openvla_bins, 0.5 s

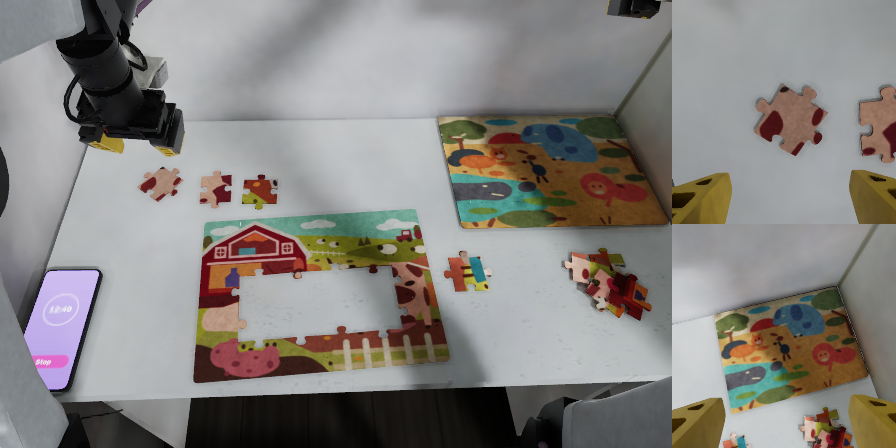R 304 -197 430, 13 -7 99, 98 15 -12, 63. L -264 -106 648, -6 43 90, 100 7 3, 61. Camera 571, 2 -56 -83

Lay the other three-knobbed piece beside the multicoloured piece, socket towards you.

128 128 128 128 128 128 168 120 130 129 107 162 189 166
